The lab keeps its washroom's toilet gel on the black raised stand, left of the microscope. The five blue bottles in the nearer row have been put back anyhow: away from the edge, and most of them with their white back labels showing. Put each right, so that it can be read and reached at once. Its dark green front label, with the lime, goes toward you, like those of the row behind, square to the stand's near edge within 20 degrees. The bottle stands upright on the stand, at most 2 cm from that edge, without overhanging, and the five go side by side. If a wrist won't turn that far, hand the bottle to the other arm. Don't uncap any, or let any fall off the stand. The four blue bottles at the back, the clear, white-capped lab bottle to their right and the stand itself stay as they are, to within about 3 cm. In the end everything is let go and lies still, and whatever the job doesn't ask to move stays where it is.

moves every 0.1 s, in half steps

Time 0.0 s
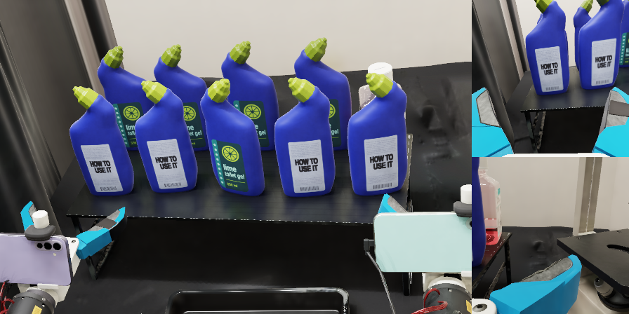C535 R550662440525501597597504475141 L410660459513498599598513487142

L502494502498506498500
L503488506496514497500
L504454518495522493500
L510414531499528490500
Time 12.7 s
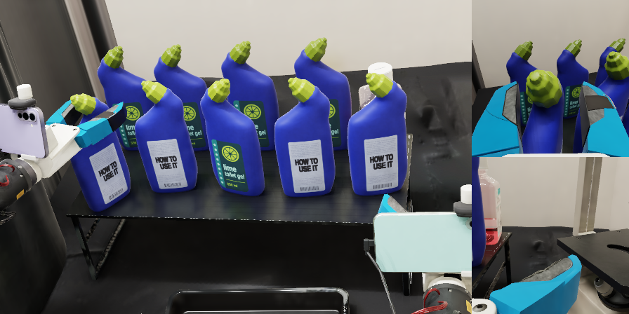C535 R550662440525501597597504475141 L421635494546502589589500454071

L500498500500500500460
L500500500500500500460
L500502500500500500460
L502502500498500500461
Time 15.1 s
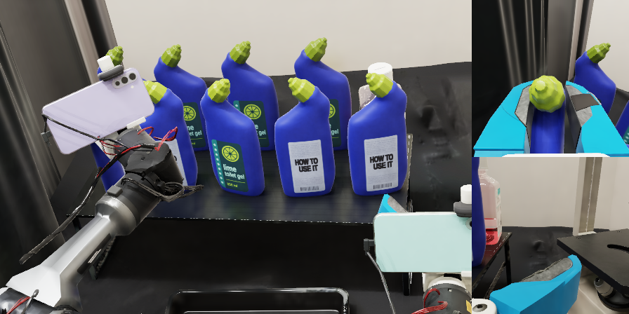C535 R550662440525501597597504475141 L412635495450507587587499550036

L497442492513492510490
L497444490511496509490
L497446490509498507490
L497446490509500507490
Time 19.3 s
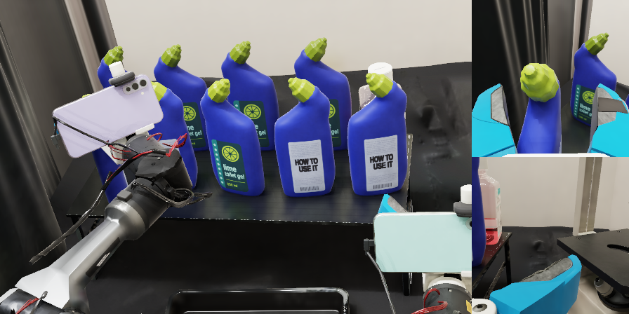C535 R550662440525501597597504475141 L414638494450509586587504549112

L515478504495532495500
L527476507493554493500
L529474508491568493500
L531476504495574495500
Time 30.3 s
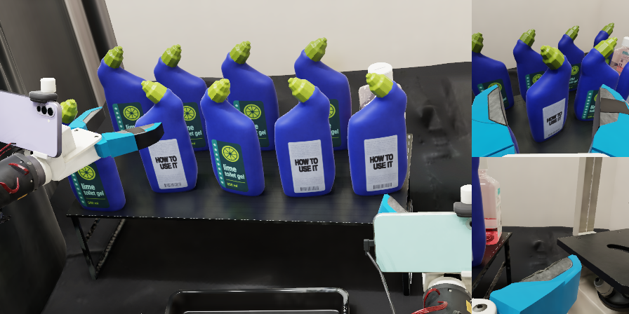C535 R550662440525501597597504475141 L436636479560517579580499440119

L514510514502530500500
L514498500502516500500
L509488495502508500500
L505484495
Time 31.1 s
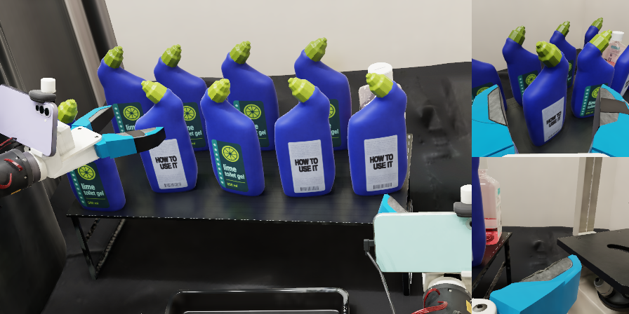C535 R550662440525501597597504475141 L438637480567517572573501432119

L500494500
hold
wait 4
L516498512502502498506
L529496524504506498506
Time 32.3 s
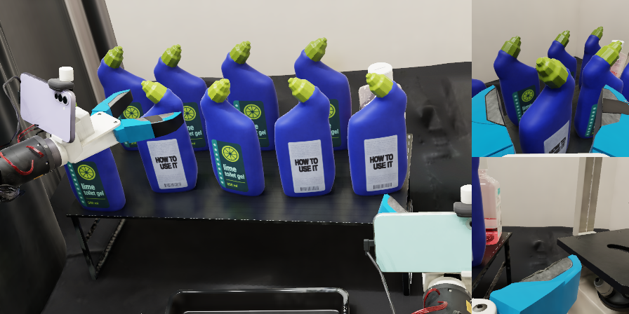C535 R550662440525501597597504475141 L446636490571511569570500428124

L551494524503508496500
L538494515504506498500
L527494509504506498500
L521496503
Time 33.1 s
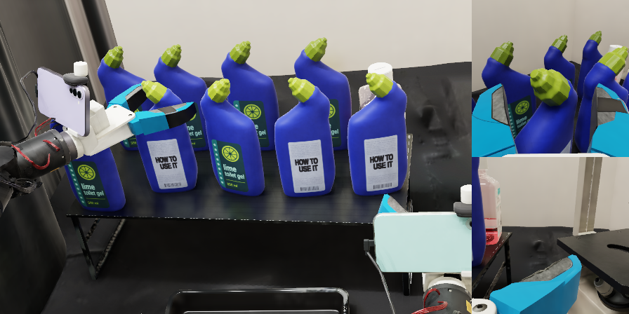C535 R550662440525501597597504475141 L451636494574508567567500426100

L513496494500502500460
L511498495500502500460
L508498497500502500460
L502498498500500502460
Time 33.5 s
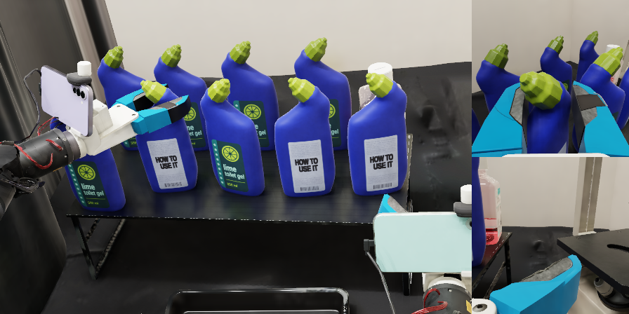C535 R550662440525501597597504475141 L453636493574508566566502425053

L500500498498500498460
L500502500496500497460
L500502500496500497460
L500502500498500496460
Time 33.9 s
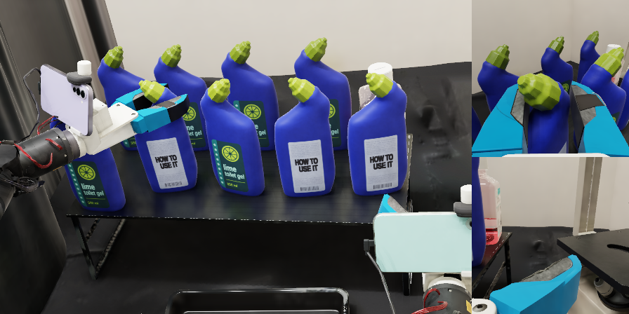C535 R550662440525501597597504475141 L453635494574508566566502425050

L500502500498500498460
L500486498499500496490
L499470494501500494490
L492456501503488494490
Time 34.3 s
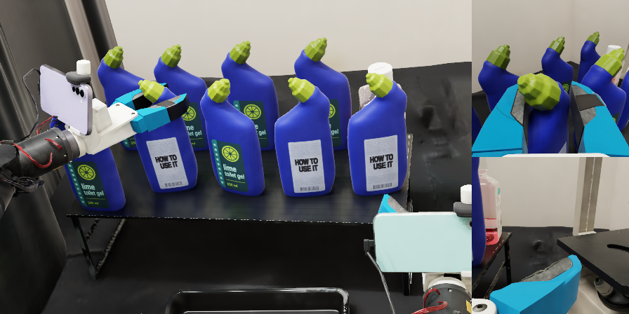C535 R550662440525501597597504475141 L452635494574508567567501426050

L485444506505476495490
L471440512506454497490
L458434518510438501490
L444434517510428503490
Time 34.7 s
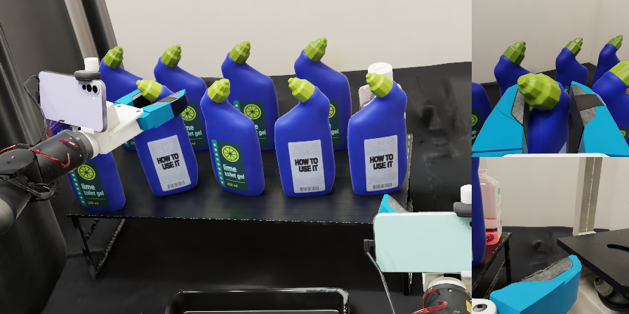C535 R550662440525501597597504475141 L450635496557510582582497443050

L435434514513426504490
L429434509513424506490
L424434504511424507490
L423438496511424509490
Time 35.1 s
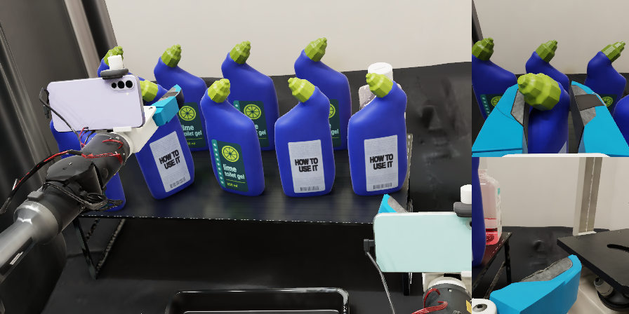C535 R550662440525501597597504475141 L444635499521512597598496479050

L425440494511424509490
L451438494511440509490
L475438495511458511490
L483438494512476513490
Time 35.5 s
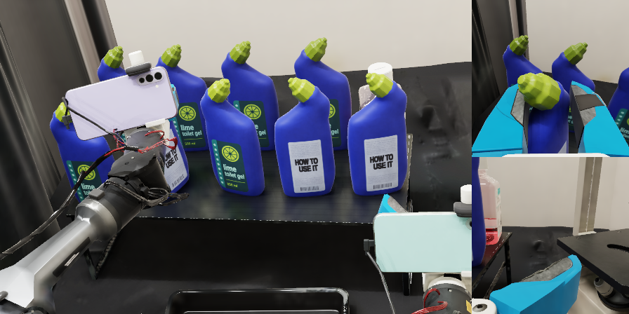C535 R550662440525501597597504475141 L440635499490512599599497511050

L487438492511490511490
L489438491511496511490
L489438491511498511490
L489438491511498511490
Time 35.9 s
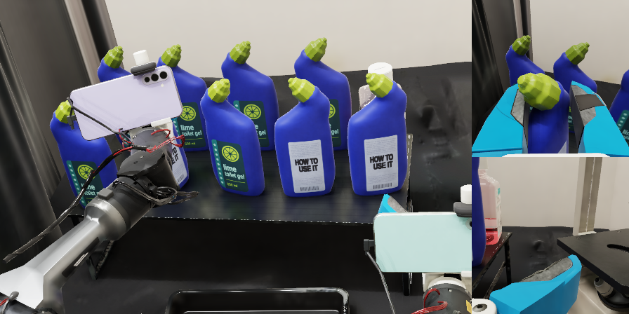C535 R550662440525501597597504475141 L440635499487511599599497513050

L489438493509498511490
L489442493509498509490
L491444493509500509490
L493450493509500505490
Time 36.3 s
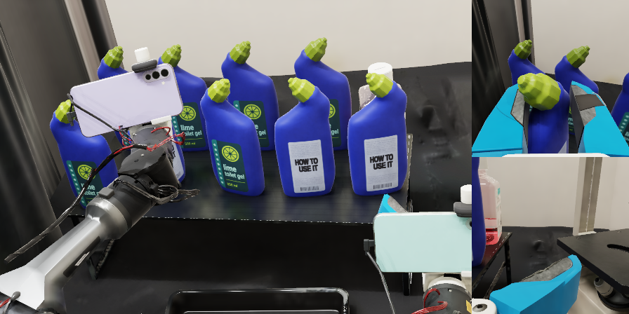C535 R550662440525501597597504475141 L439633499486510599599500514050

L493460495506500503490
L496468497506500501490
L498480496
L498492498
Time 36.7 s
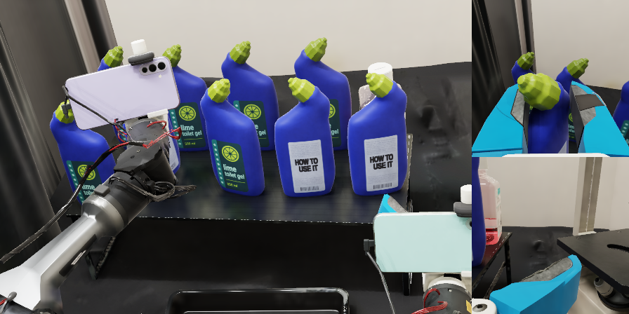C535 R550662440525501597597504475141 L439628498486507599599501514050

hold
L502508502
L502508502
L502508502
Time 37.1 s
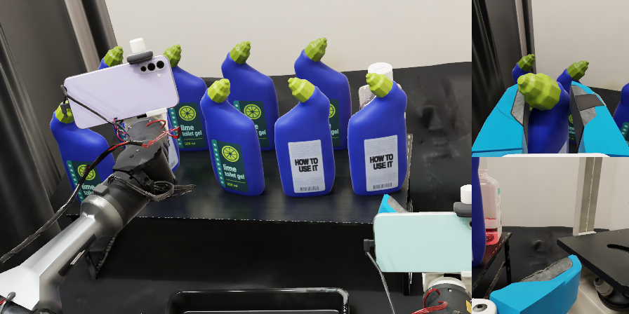C535 R550662440525501597597504475141 L438628498486506599599501514050

L504514501497500504490
L504522499495502507490
L504524499495502509490
L506526499493502509490
L506524501495502507490
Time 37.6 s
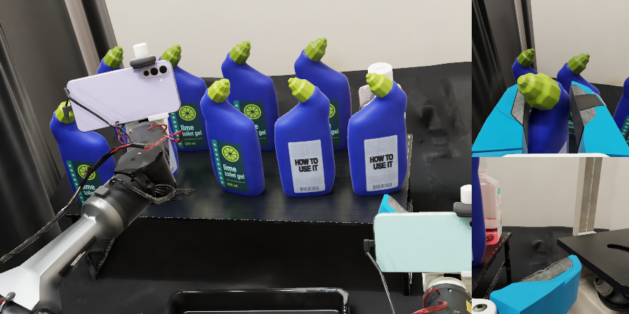C535 R550662440525501597597504475141 L438630498486508599599503514050

L506522501499502506490
L506524501
L506526501
L508524501498502502490
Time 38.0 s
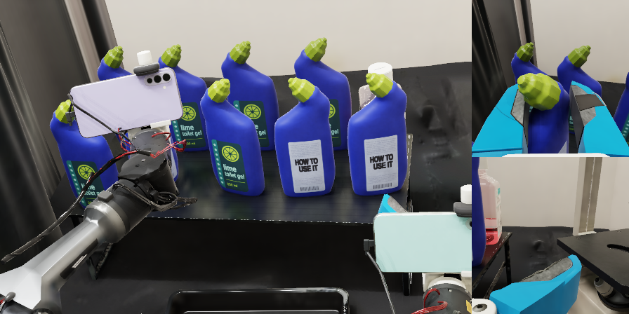C535 R550662440525501597597504475141 L438634498486508599599505514050

L508526501
L506524501496500502490
L504524503
L504520503
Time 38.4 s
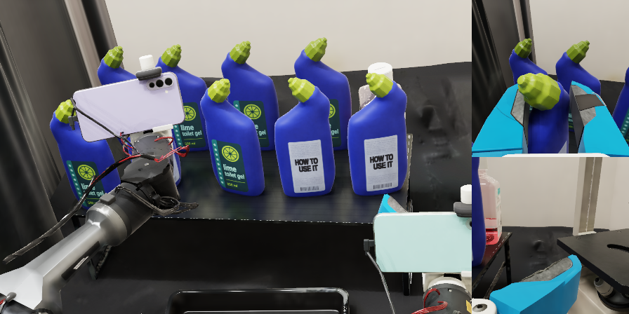C535 R550662440525501597597504475141 L439636498486509599599505513049

L502520502
L502518502496500502540
L502518502496500502540
L502520502496500502540
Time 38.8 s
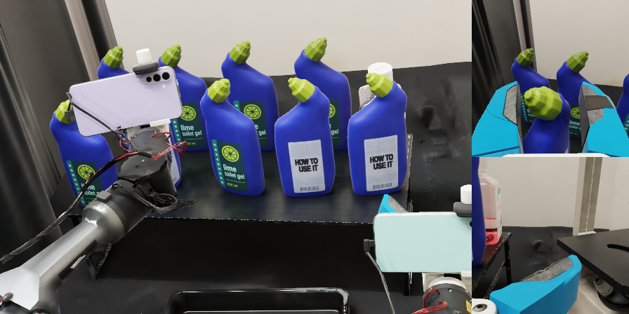C535 R550662440525501597597504475141 L438629498486505599599505513084

L505546505492500501523
L507570509488500502508
L507570509488500502500
L507560509488500502500
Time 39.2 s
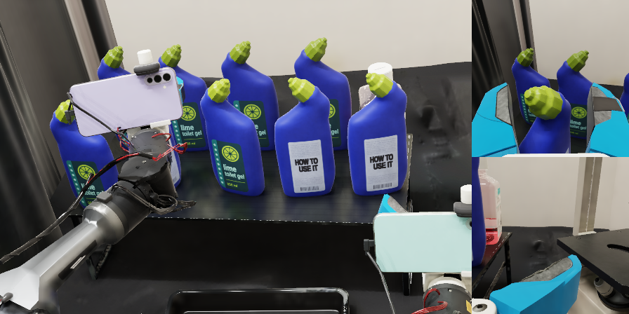C535 R550662440525501597597504475141 L439633498486506599599506513099

L505540505492500499500
L502516502
L506490499498512498500
L514480498498524498500
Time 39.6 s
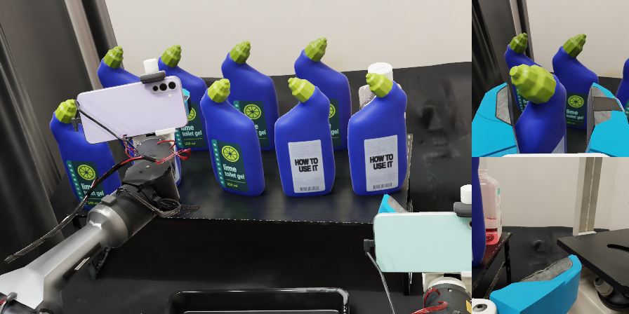C535 R550662440525501597597504475141 L441638498490511599599506510099

L520474497498540498500
L518470498498550496500
L519470493501558496500
L519472490505560493500
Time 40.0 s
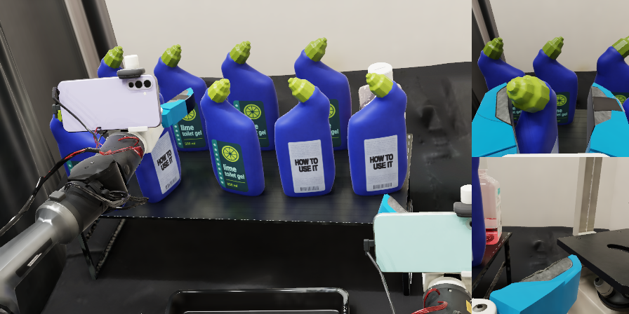C535 R550662440525501597597504475141 L445636498518513598598504481099

L520476485511560493500
L520480483515560490500
L505484491515546492500
L486490500513532490500
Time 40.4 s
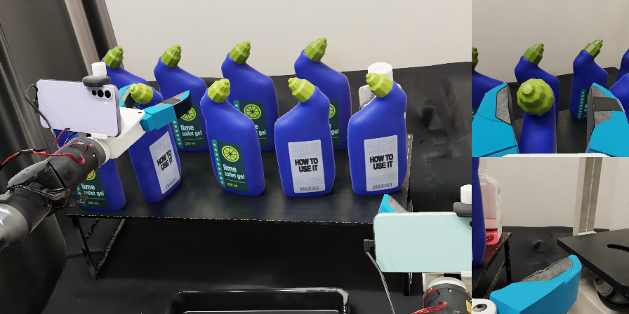C535 R550662440525501597597504475141 L446635497546507588589501454099

L482500504507516493500
L488502504504508498500
L496496501
L498490500
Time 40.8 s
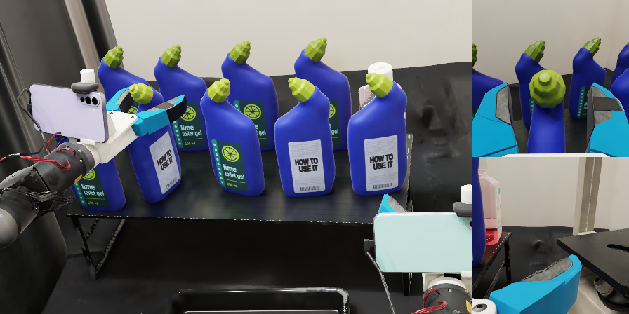C535 R550662440525501597597504475141 L444636498551505586586500449099

L496490501
L494490501
L496492501
L496492501
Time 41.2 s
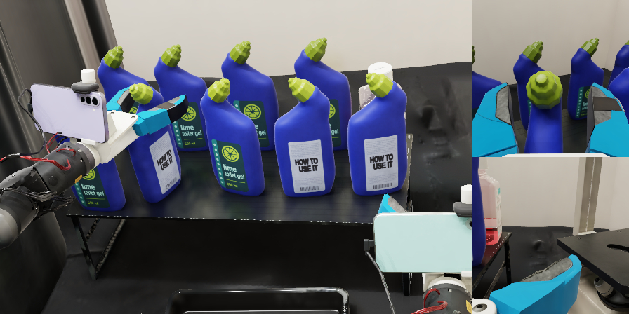C535 R550662440525501597597504475141 L445636497552505586586500448099

L496492502
L496494502
L496494502
L498496502
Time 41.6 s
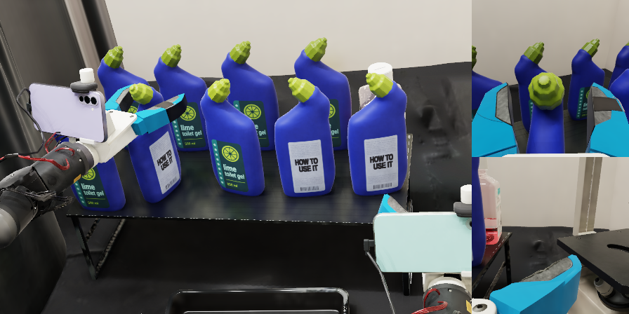C535 R550662440525501597597504475141 L445636497551504586586500449099

hold
hold
hold
hold
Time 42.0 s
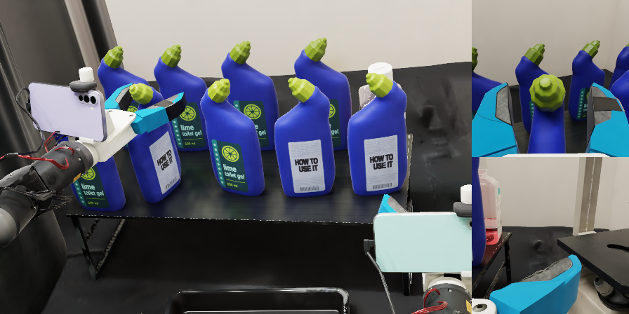C535 R550662440525501597597504475141 L444635498551504586586500449099

L500500500500500498460
L502500500500500498460
L500500498500500500460
L500500498500500500460
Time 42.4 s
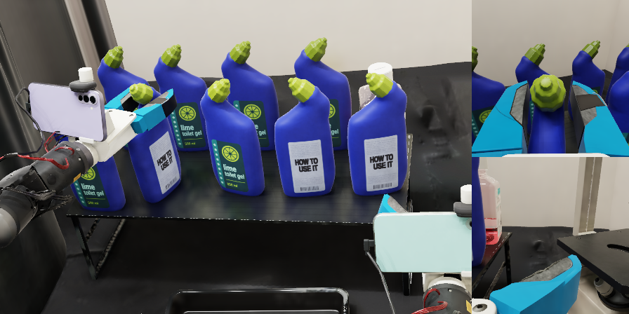C535 R550662440525501597597504475141 L444635498551504586586500449044

L502500498500500500460
L502502500500500500465
L500502500500500500468
L500500498500500500468
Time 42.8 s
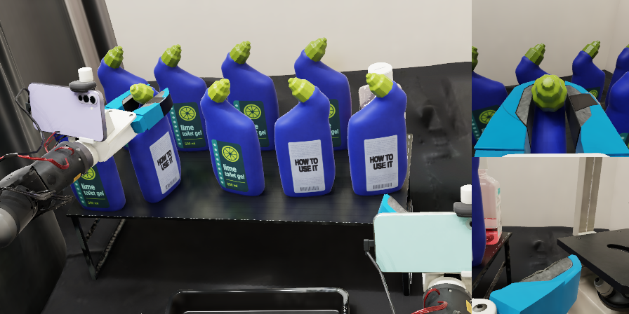C535 R550662440525501597597504475141 L444635498551504586586500449033

L500502498500500502468
L501484496504500499490
L503468492506502497490
L493454493504490499490
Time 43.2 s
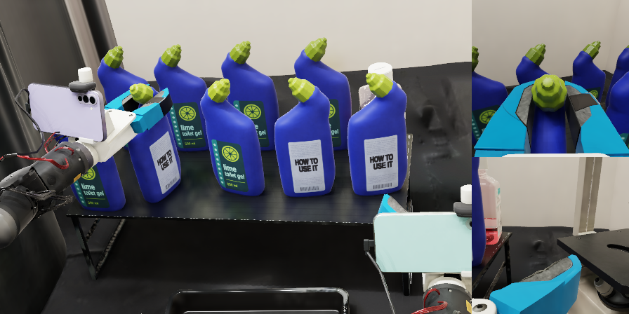C535 R550662440525501597597504475141 L444635498551503586586499449033

L485442494500478500490
L467442494494454503490
L454442488492438503490
L443442481496426502490
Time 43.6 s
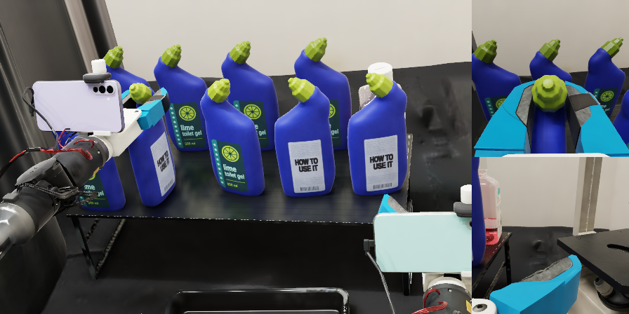C535 R550662440525501597597504475141 L441636498529512595596500471033

L436440476502422500490
L434436472514420496490
L435438468520420499490
L460436473524438499490
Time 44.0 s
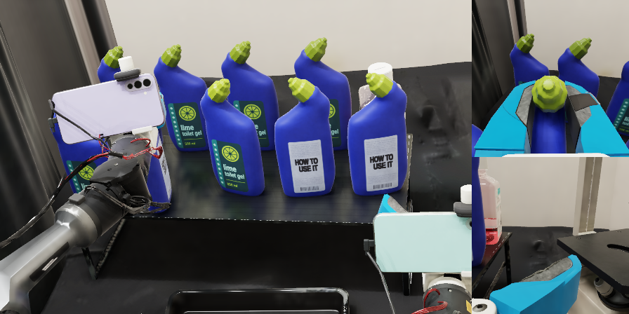C535 R550662440525501597597504475141 L436636495489512599599500511033

L485436480526456501490
L490438485522476499490
L487438490518486500490
L487440492514494500490
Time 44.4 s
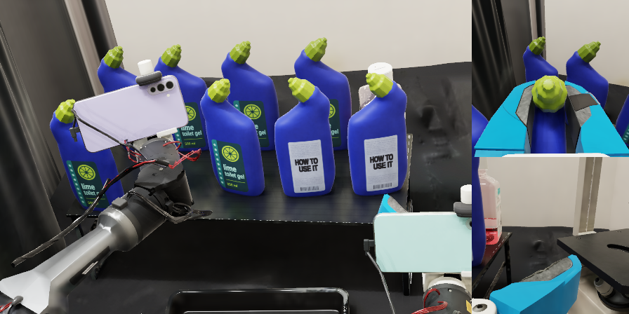C535 R550662440525501597597504475141 L436635493477508597597501523033

L489440491514496498490
L491440491514496498490
L491440491514496498490
L491442491512498500490
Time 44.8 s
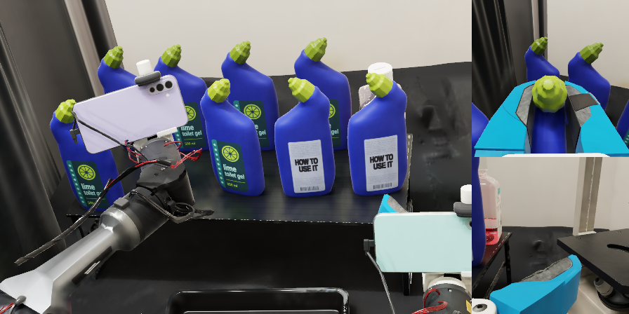C535 R550662440525501597597504475141 L436635494475507597597500525033

L493446491512498500490
L495450493510500501490
L495458493508500499490
L495470493
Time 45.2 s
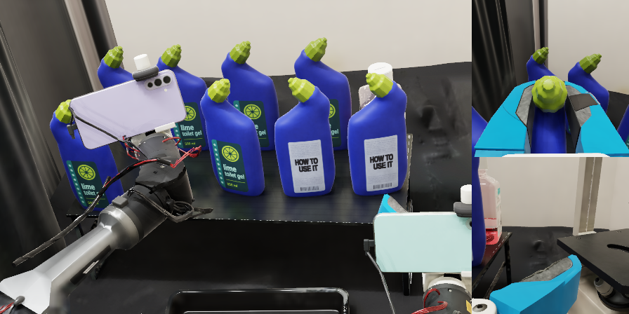C535 R550662440525501597597504475141 L435630493475503597597499525033

L498484496
L500496498
L502504500
L502506502
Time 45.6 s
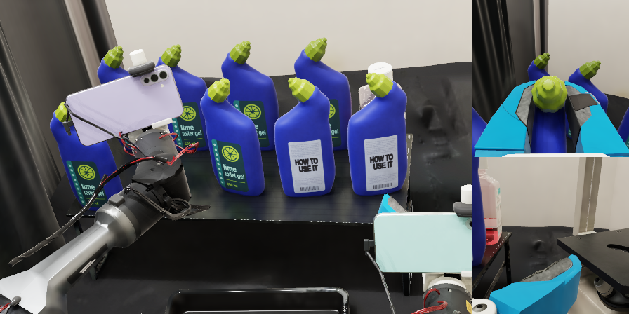C535 R550662440525501597597504475141 L435628493475502597597498525033

L502506502
L500506502
L500506500
L502514500496500501490
L502522500494500499490
L502528500494500499490
L500532500
L500532500
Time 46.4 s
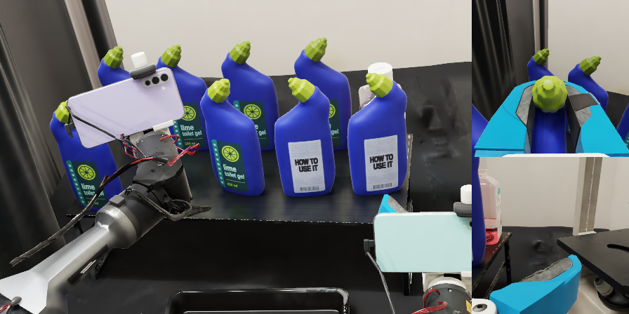C535 R550662440525501597597504475141 L435631492475504597597498525033

L500530500
L500528502
L502528502498500500490
L502528502
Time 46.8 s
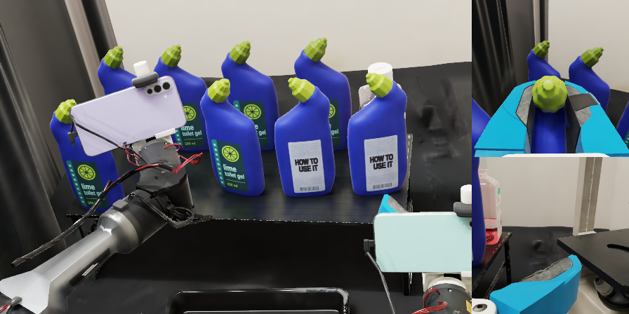C535 R550662440525501597597504475141 L435634492475505597597498525033

L502528502496500501490
L502524502
L502518502
L502518502496500501540
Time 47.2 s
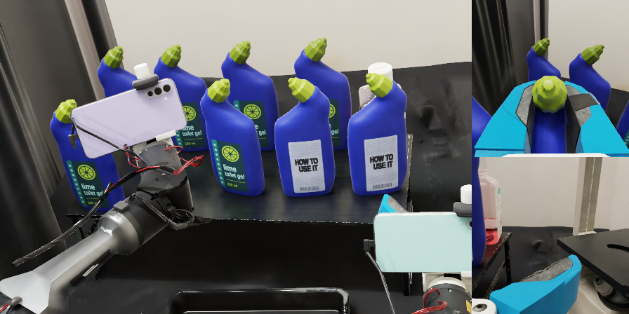C535 R550662440525501597597504475141 L435635492475505597597498525036

L502518502496500501540
L502520504496500502540
L505548505492500501540
L507570509488500502540
